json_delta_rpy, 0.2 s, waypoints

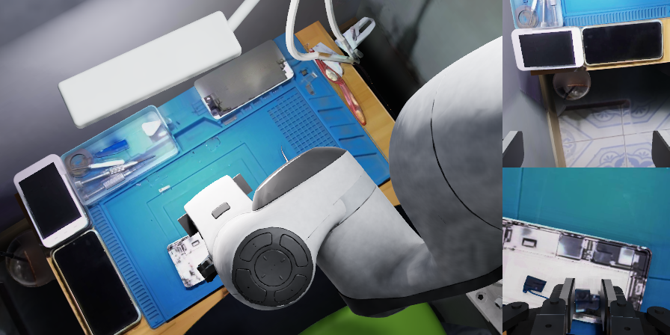R 216 51 47, 19 4 -98, 19 -98 0, 18. L 328 308 314, -1 2 -100, -100 2 1, 85. Camera 142 64 859, 19 -10 -98, -45 -89 0

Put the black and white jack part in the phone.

{"right": {"position": {"x": 1.0, "y": 1.6, "z": -16.0}, "rotation": {"roll": 0.1, "pitch": 0.6, "yaw": -0.1}, "grip": 0.00}}
